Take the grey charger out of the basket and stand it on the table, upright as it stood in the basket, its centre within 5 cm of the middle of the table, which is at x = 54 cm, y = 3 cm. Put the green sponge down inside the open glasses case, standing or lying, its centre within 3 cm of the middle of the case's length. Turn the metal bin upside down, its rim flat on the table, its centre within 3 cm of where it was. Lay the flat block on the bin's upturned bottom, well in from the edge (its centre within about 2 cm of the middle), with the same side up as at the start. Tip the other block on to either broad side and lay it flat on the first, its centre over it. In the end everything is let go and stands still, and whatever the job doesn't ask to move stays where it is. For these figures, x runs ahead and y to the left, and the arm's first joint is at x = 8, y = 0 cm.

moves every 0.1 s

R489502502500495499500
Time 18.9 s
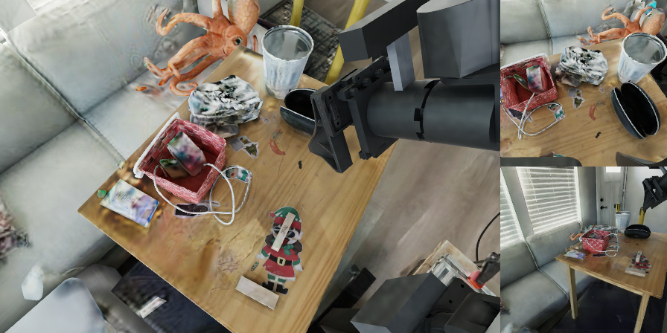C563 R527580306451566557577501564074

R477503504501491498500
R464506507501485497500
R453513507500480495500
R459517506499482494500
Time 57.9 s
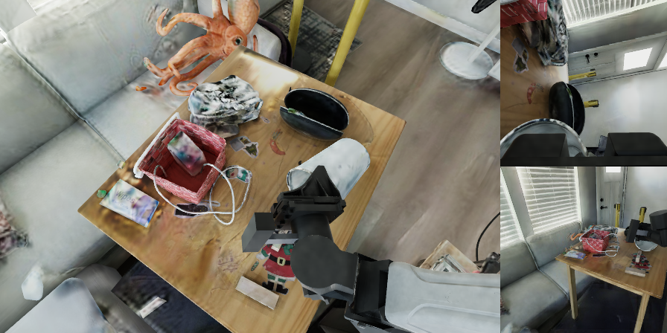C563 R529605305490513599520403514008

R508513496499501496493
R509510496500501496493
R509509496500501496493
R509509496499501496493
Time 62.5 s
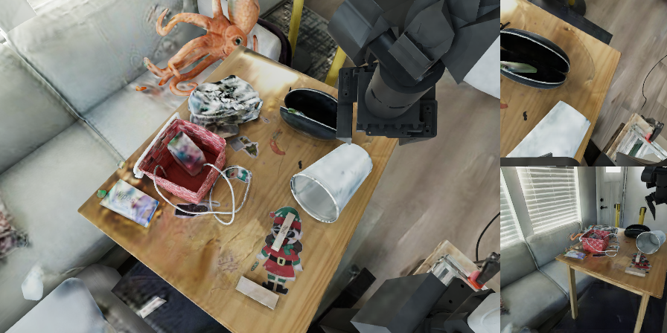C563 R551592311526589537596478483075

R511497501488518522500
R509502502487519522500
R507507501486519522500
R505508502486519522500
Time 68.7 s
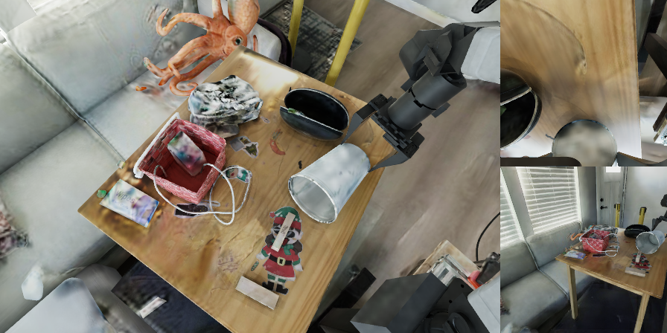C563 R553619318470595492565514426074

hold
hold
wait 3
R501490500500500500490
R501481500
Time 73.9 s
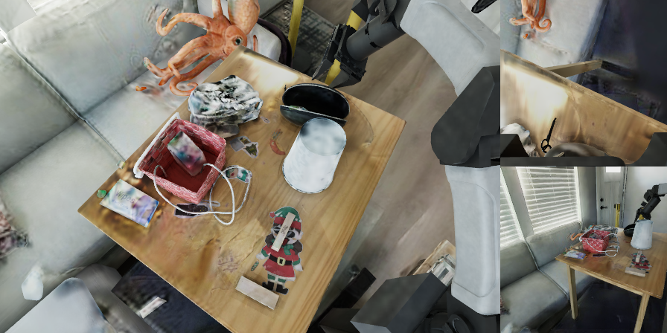C563 R541622370457586527584549477046

R502503501502497502500
R502505499502497501500
R502503499502498501500
R503499500503498501500
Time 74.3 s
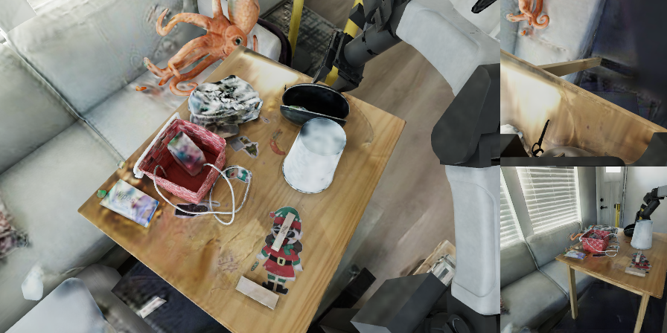C563 R541626369456586526584549477046

R502491502504498501500
R502486505505498501500
R502484505506498501500
R502484504505498501500
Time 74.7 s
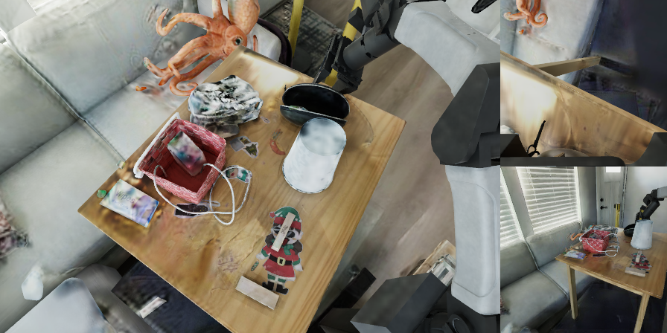C563 R541628369457587525584549477046

R502484504505498501500
R502485503504498501500
R502485503504499501500
R502486503504499501500
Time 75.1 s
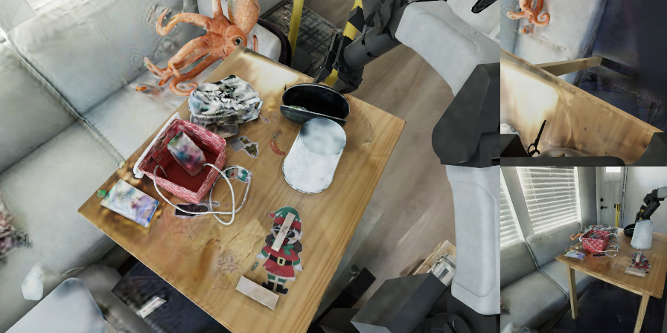C563 R541628369456586525584550479046

R501486503503500500500
R500489502
R499493501
R499497500
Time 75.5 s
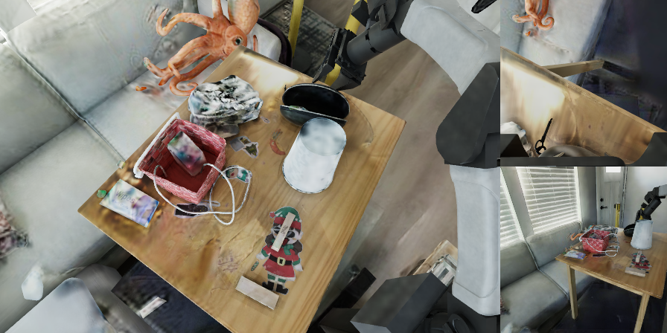C563 R541624370455585527584551480046

hold
hold
hold
hold
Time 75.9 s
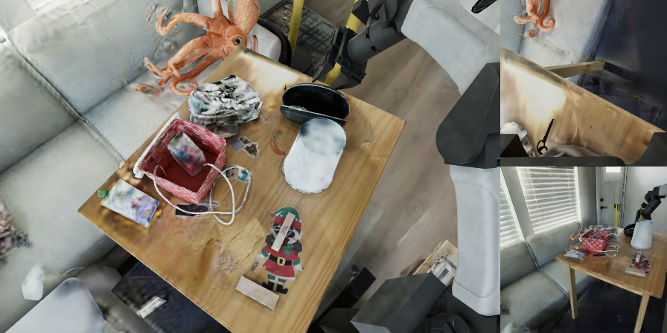C563 R541624370455585528584551481046

R500502498
R500502498
R500502498
R500506496
R500509493
R500512490
R499514490498501500500
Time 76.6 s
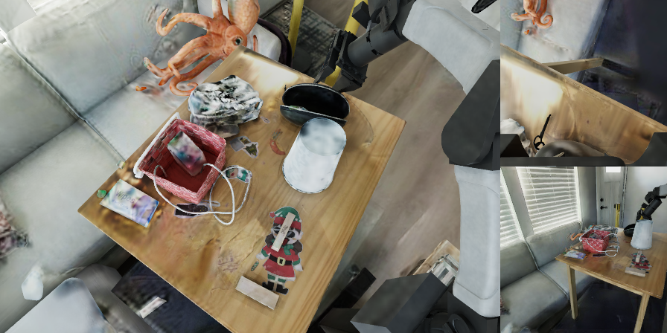C563 R542625368455585526584550480046

R499512493
R499509494501502500500
R499508492501505500500
R499506492501507500500
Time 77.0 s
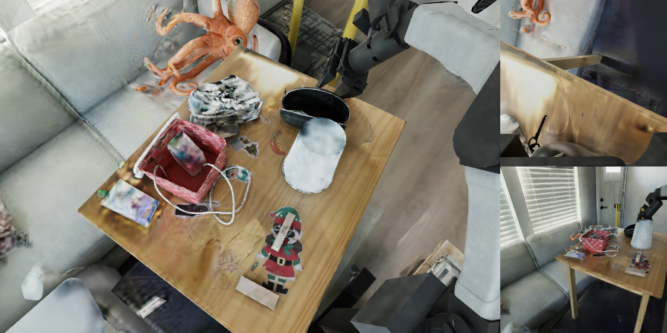C563 R542626364455585526584550478046

R499505494501509500500
R499505496501510500500
R499506496501511499500
R499507495501511499500
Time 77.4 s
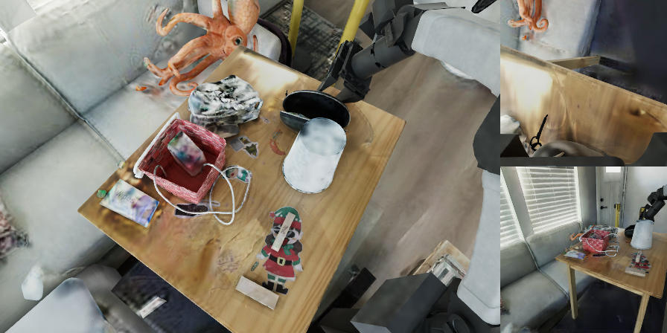C563 R543625361457585530582551472046

R499508495500511499500
R499508494500511500500
R499509495500510500500
R499509494500510500500
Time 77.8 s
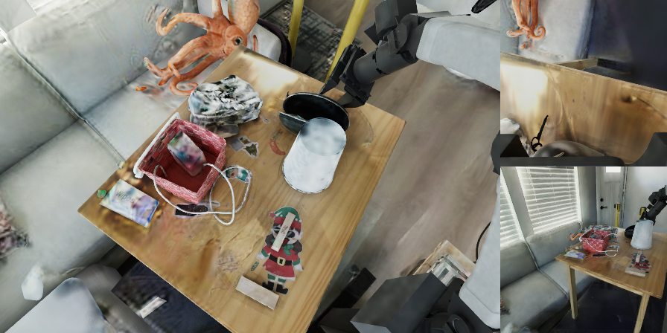C563 R543625359460585534579551465046

R499508498500507499500
R499508499500505499500
R499509501500504499500
R499509500500503499500
